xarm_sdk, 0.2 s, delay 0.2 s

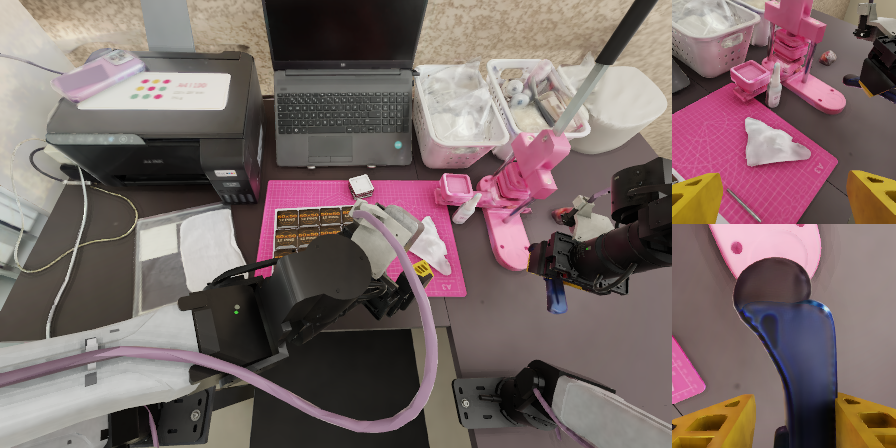R 194 -390 110, 12 -7 -99, -41 -91 2, 36. L 202 -101 212, 53 -77 -37, -78 -61 15, 65. Camera 56 0 562, 48 -3 -88, -3 -100 2
right.set_servo_cartesian([193.7, -390.3, 110.2, 178.9, -7.9, -24.0])
right.set_gripper_position(325)
left.set_servo_cartesian([201.6, -100.5, 212.2, 157.6, -66.8, -31.3])
left.set_gripper_position(581)

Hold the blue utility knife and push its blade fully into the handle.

right.set_servo_cartesian([222.7, -461.5, 79.2, 179.5, -21.0, -23.8])
right.set_gripper_position(0)
left.set_servo_cartesian([172.7, -109.8, 233.6, 145.3, -68.0, -26.2])
left.set_gripper_position(594)
